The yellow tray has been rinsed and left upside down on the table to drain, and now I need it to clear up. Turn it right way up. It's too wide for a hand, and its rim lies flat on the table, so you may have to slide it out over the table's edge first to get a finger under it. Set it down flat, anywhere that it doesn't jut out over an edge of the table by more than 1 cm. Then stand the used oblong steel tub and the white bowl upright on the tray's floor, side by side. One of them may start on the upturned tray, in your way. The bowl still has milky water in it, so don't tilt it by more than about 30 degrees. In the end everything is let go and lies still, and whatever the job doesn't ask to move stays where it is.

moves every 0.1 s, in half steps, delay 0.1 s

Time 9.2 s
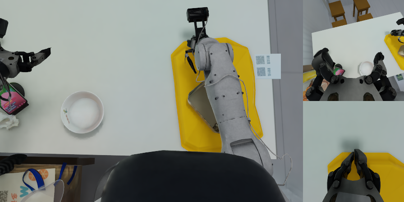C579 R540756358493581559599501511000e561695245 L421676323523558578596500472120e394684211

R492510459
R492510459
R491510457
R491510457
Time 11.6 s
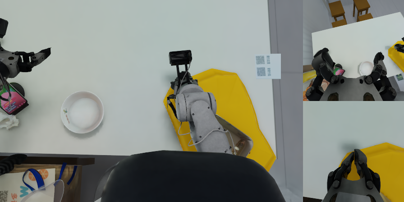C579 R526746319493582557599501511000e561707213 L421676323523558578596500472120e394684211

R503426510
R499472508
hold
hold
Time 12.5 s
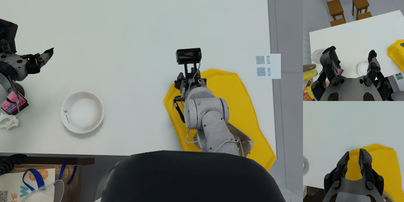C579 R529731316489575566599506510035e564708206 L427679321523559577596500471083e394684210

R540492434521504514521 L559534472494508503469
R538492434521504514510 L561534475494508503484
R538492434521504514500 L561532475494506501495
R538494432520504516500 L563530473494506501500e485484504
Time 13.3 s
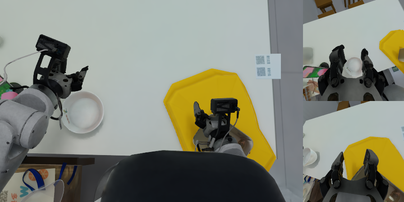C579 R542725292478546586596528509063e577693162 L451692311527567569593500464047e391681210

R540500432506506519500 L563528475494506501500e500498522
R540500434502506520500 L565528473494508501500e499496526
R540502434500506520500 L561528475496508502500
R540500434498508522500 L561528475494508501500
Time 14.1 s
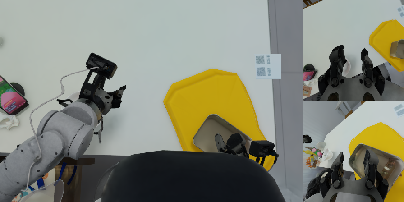C579 R555723266472534590581559503063e580665139 L475704301530573562590498457047e396684219

R540504434491508523500 L561530475492508501500
R540506434491506523500 L561530477494506501500
R537504436493506523500 L559530476494506501500
R538504434491506523500e489448487 L561532473494506501500e524506535
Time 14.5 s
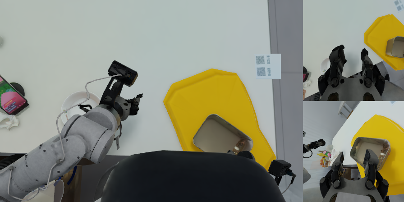C579 R562722254470532590568574497063e580652135 L487710296532576557588498453047e402688224

R538504434491506525500e485454488 L559532476494506501500e524504537
R541504436491508525500 L559530478494508501500
R539506436491506523500 L559530476494506501500
R534506433491504523500e506464499 L559530474494504501500
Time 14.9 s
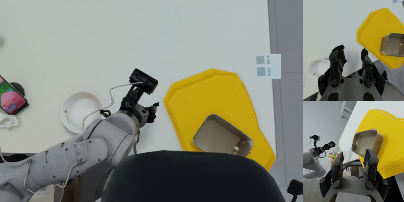C579 R570721241468529590551585490063e580643133 L499716291534578552586496450047e408690229

R533512435491506525500e502476500 L559532474494506501500
R537518438493508525500 L559532476494506501500
R530534443493506525500 L559532476494504503500e544510519
R524548448491504525500e523522509 L559530474494506503500e546510519
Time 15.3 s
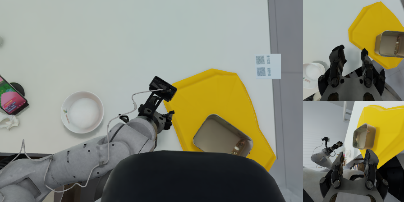C579 R576723229467526591533593485063e583639134 L511722286535581548585495447047e418693232

R516558466493502523500e507548507 L559530476494506501500
R514564481498504518500 L559532476494506501500
R507568493498504514500 L559530476496506502500
R500572498499502512500 L559528476496506502500
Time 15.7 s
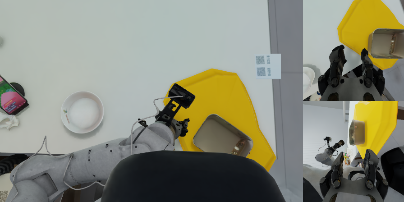C579 R580735222466524591517597481063e587647136 L523729281535583543583494444047e427696234

R498542502501500506500e477552506 L536518486
R500536502499500506500e468548502 L531514489496502502500
R508540503499504506500 L536514488
R506542505500502504500 L538512484496502502500
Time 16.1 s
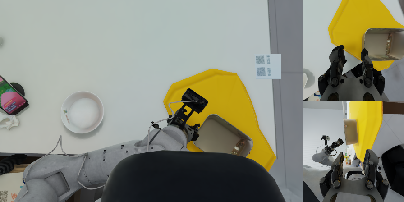C579 R579745221465523591511597480063e585658137 L531732278536585539581493442046e434697235

R500524504 L521508490
R499518506500500502500e473530505 L517506494
R497520506e465534504 L519508492498502500500
R505520509502504502500 L521506492
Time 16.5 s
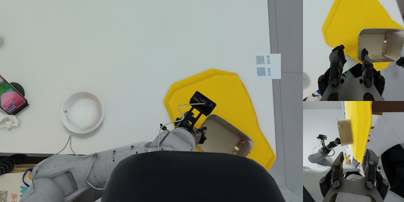C579 R579751222464523591509597479063e583664139 L536734276536585538581492442046e439697235

R503516506 L517504494
R499514506e477522506 L513504493500502502500
R497512506e471522505 L511504495
R503510506 L511504495e515504490
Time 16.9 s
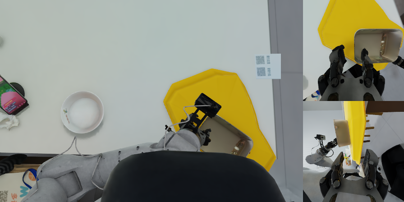C579 R579754223465522591508598480063e579669141 L539735274536586537580492441046e442697235

R504510504 L513504495498500500500e515506488
R502510502 L511504493
R502506502e479514504 L504502498
Re480510502
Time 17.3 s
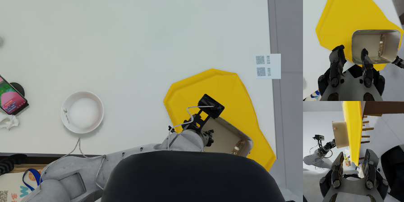C579 R579756224465522591508598480063e577671141 L541735274536586536580492440046e444698233

R506500503
hold
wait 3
R494502513504500502500 L504528504502502500500
R491502525506500503500 L505550511504500498500
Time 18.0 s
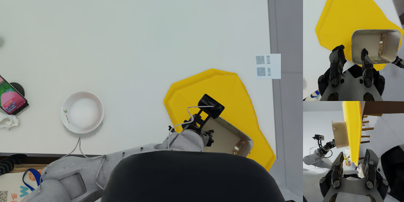C579 R579756224466521591508598480063e574673142 L542736274536586536580491440046e444698233

R489502529508500503500 L501556508
R489502523506500503500e472528515 L501548506500500498500
R492502517504500502500e466526514 L501534506
R498500522506502503500 L498516504
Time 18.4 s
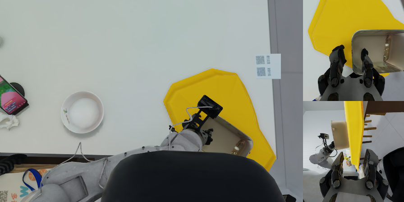C579 R577757229464517592506598484063e572677144 L543745275538585537579491440046e444699230

R496502522506500503500 L498504502
R492502519506500503500
R492500515e474522515
R494500513504500500500e468522515
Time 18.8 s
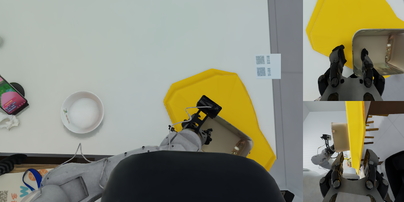C579 R576757232464514592504599487063e570681147 L543747276538585537579491440046e444699229

R500500516
R498500514504500500500
R495500511504500502500
R495500509e478516514
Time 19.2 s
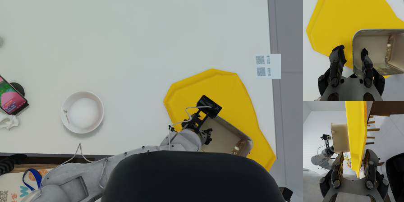C579 R575757235465512593504599489063e566684149 L543747276538585537579491440046e444700229

R497500506e477512511 Le503504490
R504500504 Le503504490
hold
hold
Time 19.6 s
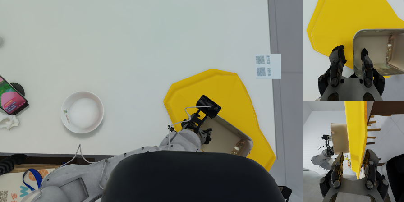C579 R575758236464511593504599490063e564685150 L542747276538585538580491440046e444700228

hold
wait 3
L500500500502500500460
L500500500502500500460
L500500500500500500467
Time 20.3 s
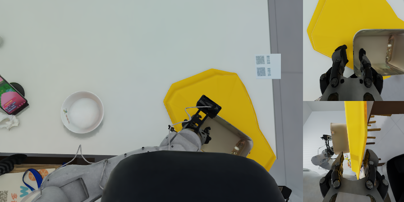C579 R575758236464511593504599490063e564685150 L542747276538585538580492440024e444700228

L500500500500500500486
hold
hold
hold
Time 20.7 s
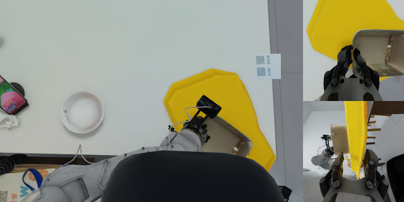C579 R575758236464511593504599490063e564685150 L543747276538585538580491440002e444700228

L500484500
L500470502
L485444512
L470430519
L478452518
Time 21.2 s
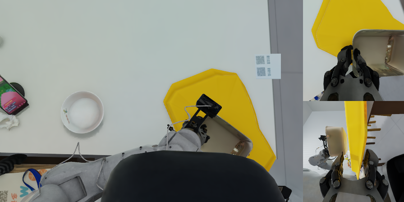C579 R575758236464511593504599490063e564685150 L540740276537585537579491440002e443699230

L495482509
hold
hold
hold
R500500500500500500460 L478498520
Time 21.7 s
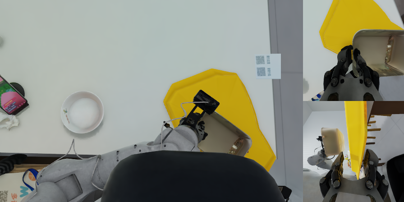C579 R575758236464511593504599490063e564685150 L539736277538585538579491440002e441698232

R500500500500500500460 L456498537
R500500500500500500460 L444498550
R500500500500500500468 L444496550
R500500500500500500474e483506506 L444496550502502500499e452486517
